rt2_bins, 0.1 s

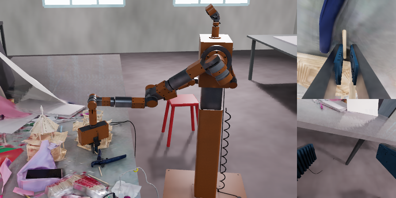R 378 -386 80, 92 2 -38, 14 -95 28, 88. L 643 366 16, 6 -17 -98, 78 62 -6, 10. Base. Camera 159 1979 920, 11 -93 -34, -99 -11 0

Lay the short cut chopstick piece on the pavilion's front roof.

0 128 128 128 128 128 128 0 126 128 130 128 129 128 255 128 128 128
